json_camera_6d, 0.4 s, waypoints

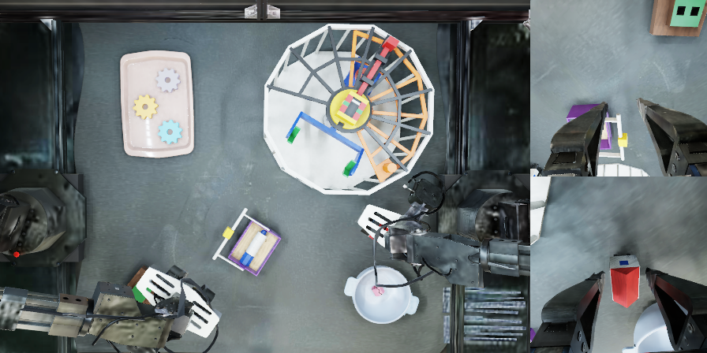R 242 110 865, 2 -3 100, 85 52 0, 43. L -138 206 805, 3 -1 100, -81 -58 1, 33. Camera 897, 1 3 -100
{"right": {"position": [0.242, 0.110, 0.865], "rotation": [0.522, -0.852, -0.032, 0.853, 0.522, -0.002], "gripper": 0.043}, "left": {"position": [-0.138, 0.206, 0.805], "rotation": [-0.580, 0.814, 0.028, -0.814, -0.580, 0.014], "gripper": 0.033}}

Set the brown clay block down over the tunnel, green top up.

{"right": {"position": [0.242, 0.110, 0.865], "rotation": [0.521, -0.853, -0.033, 0.853, 0.521, -0.002], "gripper": 0.044}, "left": {"position": [-0.262, 0.248, 0.818], "rotation": [-0.632, 0.775, 0.019, -0.774, -0.633, 0.035], "gripper": 0.033}}
